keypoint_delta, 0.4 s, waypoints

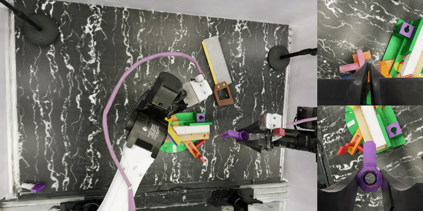R 375 538 -142, -77 63 2, 31 34 89, 32. L 166 570 -18, 73 66 20, 41 -19 -89, 0. Camera 723, 18 98 -7, 98 -18 0

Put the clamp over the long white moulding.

R476524544496489520465456468 L500504501498502500498502500
